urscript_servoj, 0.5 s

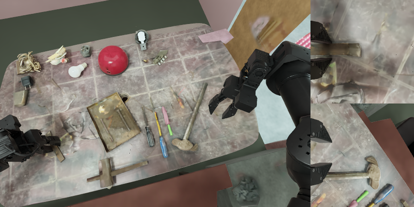R joints -95 -56 129 -37 -39 -76 94, 405 -450 119, -26 20 -95, 60 80 0, 42. L joints -79 59 -94 -95 159 25 70, 458 262 15, 0 -1 -100, 40 -92 1, 31. Camera 275 -156 774, 33 -8 -94, -24 -97 0
servoj([-1.6660, -0.9761, 2.2543, -0.6474, -0.6883, -1.3347, 1.6468]) # right
rq_move(155) # right
servoj([-1.3803, 1.0347, -1.6476, -1.6642, 2.7804, 0.4385, 1.2243]) # left
rq_move(183) # left

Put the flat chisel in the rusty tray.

rq_move(153) # right
servoj([-1.4084, 1.0567, -1.6337, -1.6964, 2.8138, 0.4428, 1.2652]) # left
rq_move(255) # left
